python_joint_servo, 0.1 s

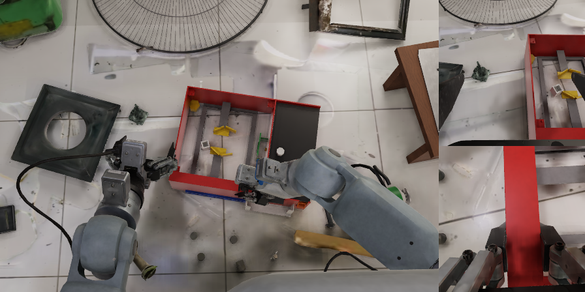R joints -51 64 -19 85 -12 -30 -43, 340 12 64, 9 49 -87, 98 -18 0, 25. L joints 93 -75 -29 -116 -11 30 2, 416 206 233, 80 -14 -58, -16 -99 2, 101. Camera 105 62 1183, 30 -1 -96, -2 -100 0
right.servo_j([-0.895, 1.121, -0.334, 1.477, -0.205, -0.529, -0.757])
right.gripper.move(0.025)
left.servo_j([1.618, -1.312, -0.502, -2.031, -0.200, 0.531, 0.038])
left.gripper.move(0.101)

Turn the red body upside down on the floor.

right.gripper.move(0.000)
left.gripper.move(0.097)
